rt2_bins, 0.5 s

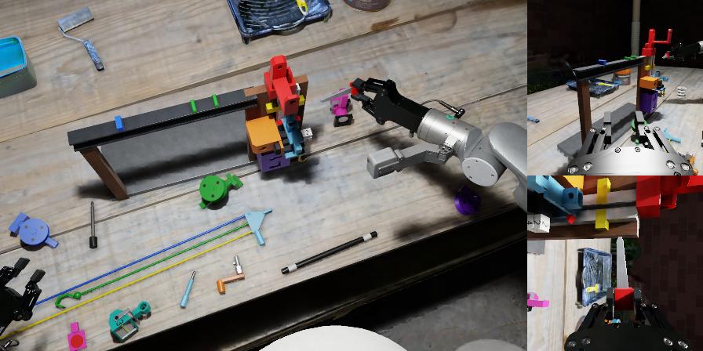R 530 -289 298, 83 50 -25, 27 3 96, 21. L 390 342 286, 60 -78 17, -79 -61 0, 27. Camera 119 34 1067, 37 -12 -92, -31 -95 0

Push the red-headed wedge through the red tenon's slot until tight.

0 156 147 155 136 83 124 255 128 128 128 128 128 128 157
